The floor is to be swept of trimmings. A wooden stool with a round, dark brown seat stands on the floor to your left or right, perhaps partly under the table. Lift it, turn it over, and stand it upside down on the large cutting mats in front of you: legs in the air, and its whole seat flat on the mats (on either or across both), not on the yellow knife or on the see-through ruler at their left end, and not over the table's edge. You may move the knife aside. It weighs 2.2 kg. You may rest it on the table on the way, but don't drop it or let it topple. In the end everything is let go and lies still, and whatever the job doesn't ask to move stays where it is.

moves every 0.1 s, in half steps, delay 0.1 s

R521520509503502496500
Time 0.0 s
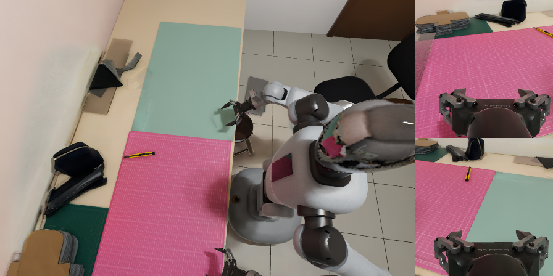C568 R519760386421560486482499598102e664718367 L502760217423558528533499594102e651711203

R543538521509502489500
R551546523508504487500e531446506
R552546525510504487500e530442510
R559550520510504485500
R559550522512504484500
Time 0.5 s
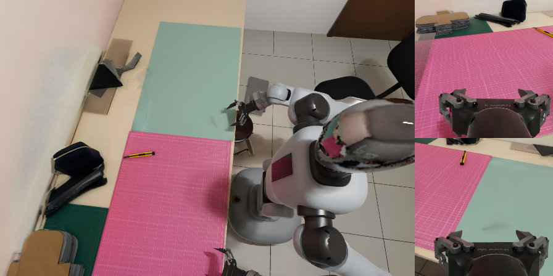C568 R529769390426567493484493598102e669710367 L502760217423558528533499594102e651711203

R538532513507504489500e515462508
R538530511507504489500e514458512
R550538514510502487500
R560546514512504484500
R538530509507504489500
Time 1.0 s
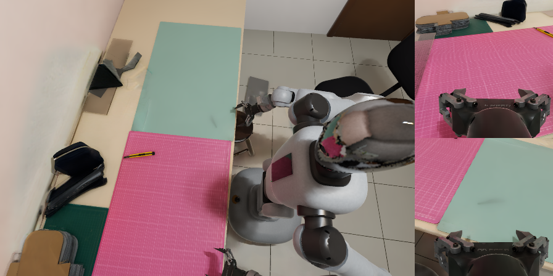C568 R541778395434575502486485598102e673700366 L502760217423558528533499594102e651711203

R537532507509504489500e509468509
R548540512514504486500e509460509
R561550506514504484500
R537530503509504491500
R531538504509504491500
